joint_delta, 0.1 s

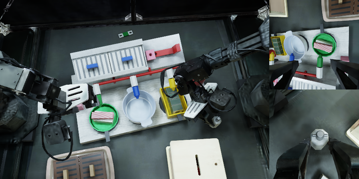R joints -8 16 32 27 85 -158, -68 -252 57, -51 -57 -65, -75 66 0, 28. L joints -16 -20 30 10 60 66, -50 154 207, 4 -37 -93, -5 93 -38, 62. Camera -283 18 805, 42 0 -91, -5 -100 -2

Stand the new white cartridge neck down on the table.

R498497509503505503472 L498511498501503498499
